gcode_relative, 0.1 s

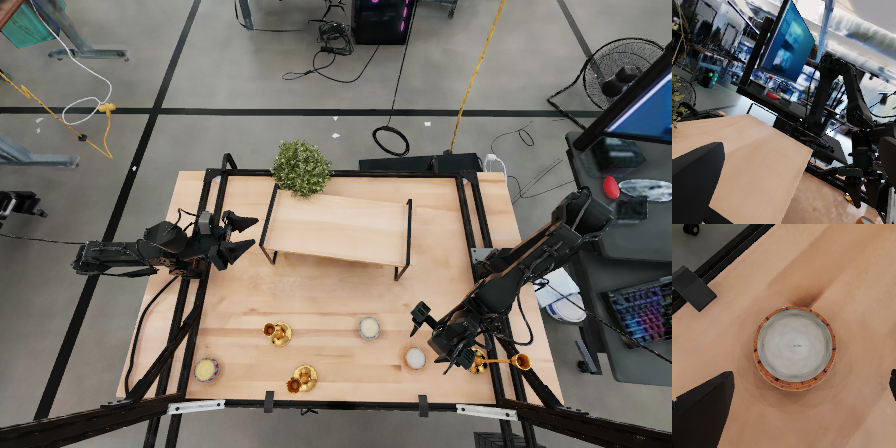R -218 -228 73, -41 43 -81, 73 68 0, 80. L 38 225 243, 22 -96 16, -88 -12 46, 80. Camera -252 7 928, 42 1 -91, 2 -100 0

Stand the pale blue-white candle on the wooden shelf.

T1 G91 G1 X-1.4 Y0.4 Z-1.2 A-0.2 B-0.3 C0.3 S79.8
